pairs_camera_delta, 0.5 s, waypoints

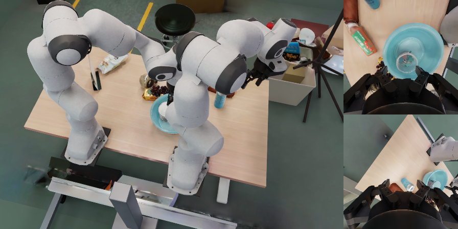R 356 -131 1353, -26 65 72, -86 19 -48, 85. L 1 -78 1423, -11 51 85, -23 82 -52, 85. Camera 1303, 0 -52 -85

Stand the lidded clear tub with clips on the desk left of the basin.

R: position x=+0 y=+0 z=+0 grip=+1 | L: position x=+36 y=+41 z=-21 rotation rx=+4.9 ry=-6.0 rz=+11.2
